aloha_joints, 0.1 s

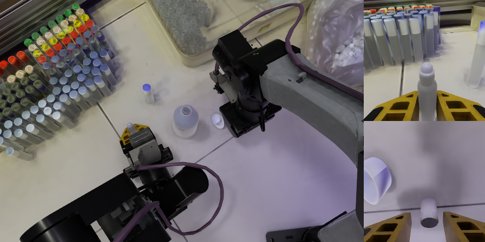R joints 23 104 65 -58 0 -1, 262 -140 28, -10 -5 -99, 41 -91 0, 30. L joints -60 116 23 52 -79 -40, 271 101 33, 93 36 -13, 36 -93 -2, 14. Camera 104 15 701, 26 -3 -97, -11 -99 0
[-1.055, 2.025, 0.402, 0.905, -1.376, -0.695, 0.15, 0.395, 1.810, 1.140, -1.015, 0.001, -0.022, 0.32]

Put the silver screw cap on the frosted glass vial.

[-1.055, 2.025, 0.402, 0.905, -1.376, -0.695, 0.00, 0.394, 1.819, 1.142, -1.009, -0.003, 0.004, 0.31]
